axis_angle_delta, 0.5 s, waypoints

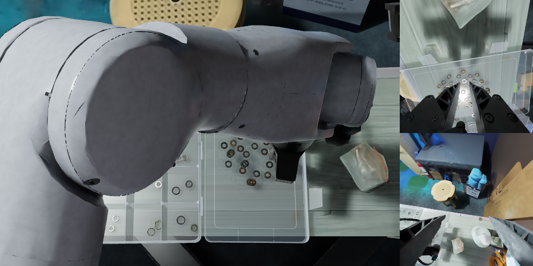R 457 -193 276, 54 9 -84, 15 -99 0, 82. L 359 -23 38, 0 16 -99, -99 13 2, 18. Camera 149 5 843, 28 10 -96, 3 -99 -10

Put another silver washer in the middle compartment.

left position: 0.1 0.0 -1.1; rotation: 0.46 -0.85 0.27 0.2; gripper: 1.7
